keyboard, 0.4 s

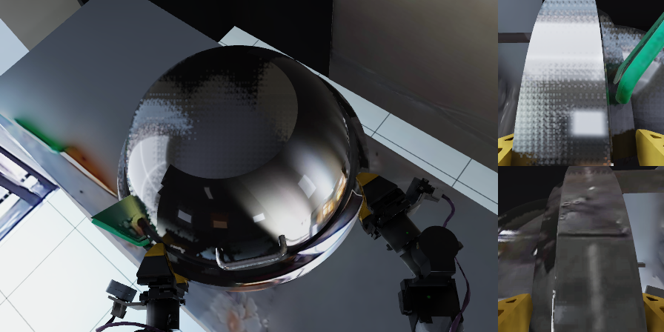R 113 757 313, -53 0 85, -1 100 0, 65. L -257 755 194, -6 1 100, 0 -100 1, 68. Camera 995, -12 89 43, 99 13 0

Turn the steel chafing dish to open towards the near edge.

R> d5 r7 s8 i1 e5 x41 L> a7 f1 w6 i1 e4 x41
